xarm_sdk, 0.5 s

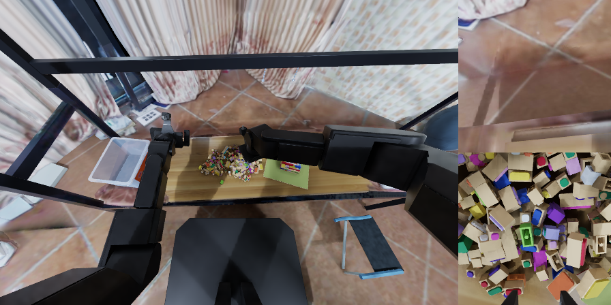R 494 -64 80, -2 2 -100, 40 -92 -2, 23. L 616 265 118, 86 8 -51, 1 -99 -14, 99. Base. Camera 220 24 622, 50 0 -87, 0 -100 -1
right.set_servo_cartesian([493.8, -63.9, 79.5, -178.7, 0.6, 23.3])
right.set_gripper_position(192)
left.set_servo_cartesian([615.8, 265.4, 117.5, -165.0, -58.0, -12.3])
left.set_gripper_position(843)
base.move(0.0, 0.0, 0.0)

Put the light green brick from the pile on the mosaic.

right.set_servo_cartesian([495.5, -51.0, 60.8, -179.4, 0.2, 26.9])
right.set_gripper_position(198)
left.set_servo_cartesian([615.8, 265.4, 117.6, -164.9, -58.0, -12.3])
